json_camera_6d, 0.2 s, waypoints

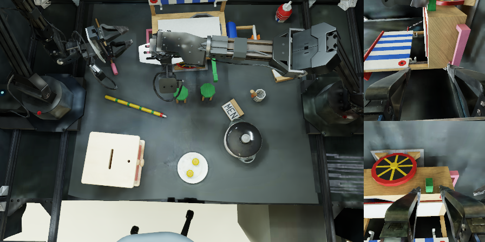R -44 -206 758, -1 -12 99, -100 6 0, 29. L -175 -273 779, 96 -26 5, 1 23 97, 59. Camera 818, -1 -22 -97
{"right": {"position": [-0.044, -0.206, 0.758], "rotation": [0.062, 0.991, 0.118, -0.998, 0.063, -0.004], "gripper": 0.029}, "left": {"position": [-0.175, -0.273, 0.779], "rotation": [0.263, 0.939, -0.220, 0.006, 0.227, 0.974], "gripper": 0.059}}

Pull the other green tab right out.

{"right": {"position": [-0.043, -0.207, 0.768], "rotation": [0.052, 0.992, 0.118, -0.999, 0.053, -0.005], "gripper": 0.030}, "left": {"position": [-0.175, -0.273, 0.779], "rotation": [0.263, 0.939, -0.220, 0.006, 0.226, 0.974], "gripper": 0.060}}
